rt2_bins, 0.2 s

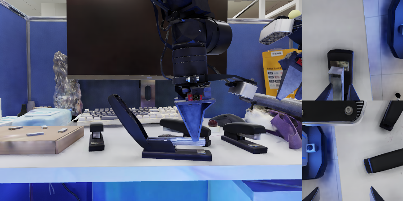R 312 -244 116, 4 57 -82, 100 -9 -2, 55. L 318 -78 46, 5 -9 -99, -99 12 -6, 20. Camera -32 -5 117, 100 1 -4, 1 -100 0

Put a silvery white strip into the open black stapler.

0 128 128 128 128 128 128 92 128 128 133 128 128 128 199
